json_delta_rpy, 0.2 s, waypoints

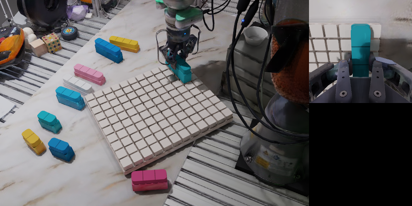R 385 -168 83, 0 0 -100, -56 -83 0, 31. Camera 75 552 758, 33 -58 -75, -89 -45 -5

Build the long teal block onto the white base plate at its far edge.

{"arm": {"position": {"x": -0.8, "y": 0.4, "z": -5.5}, "rotation": {"roll": 0.1, "pitch": 0.1, "yaw": -0.1}, "grip": 0.00}}
